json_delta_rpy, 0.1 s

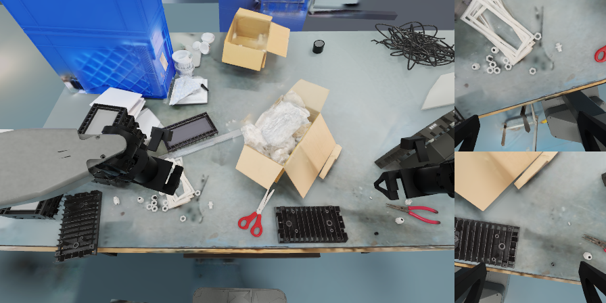R 418 -373 271, 37 7 -93, 18 -98 0, 89. L 397 237 306, 20 -6 -98, -28 -96 0, 89. Base. Head 0 58. Camera 160 62 819, 53 1 -85, 2 -100 0

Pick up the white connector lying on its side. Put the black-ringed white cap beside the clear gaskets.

{"base": {"forward": 5.0, "left": 0.8, "turn_left": 0.0}}
